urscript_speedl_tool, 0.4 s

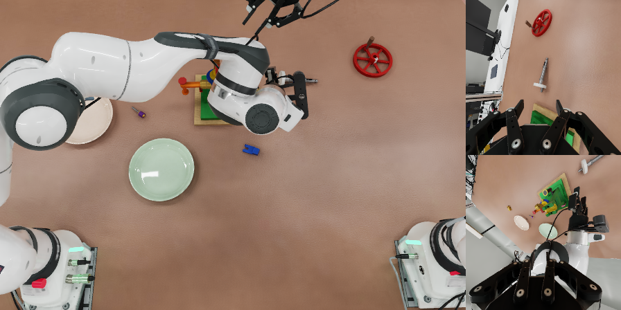R 33 615 508, -59 73 -34, 78 41 -48, 30. L 112 931 534, 18 75 63, 16 61 -77, 75. Camera 1039, -2 94 33, 100 2 0

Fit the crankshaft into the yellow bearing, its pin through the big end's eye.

speedl(in_tool([0.121, 0.119, 0.012, -0.23, 0.12, -0.89]), a=5) # right
rq_move(151) # right
speedl(in_tool([-0.001, -0.001, 0.001, 0.00, 0.00, 0.00]), a=5) # left
rq_move(125) # left
